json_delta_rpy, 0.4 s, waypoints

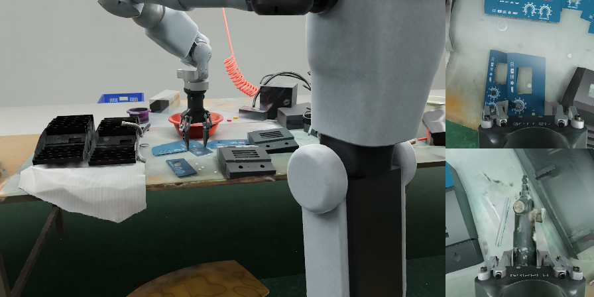R 420 -315 67, 17 -13 -98, -58 -81 1, 38. L 503 148 71, 0 1 -100, 3 -100 -1, 60. Camera -522 625 449, 82 -46 -32, -49 -87 0

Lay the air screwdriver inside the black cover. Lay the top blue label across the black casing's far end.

{"right": {"position": {"x": 0.4, "y": -2.9, "z": 9.6}, "rotation": {"roll": 0.1, "pitch": -0.7, "yaw": 0.2}, "grip": 0.00}, "left": {"position": {"x": -1.8, "y": -10.2, "z": 8.9}, "rotation": {"roll": -0.5, "pitch": 0.2, "yaw": 1.7}, "grip": 0.54}}
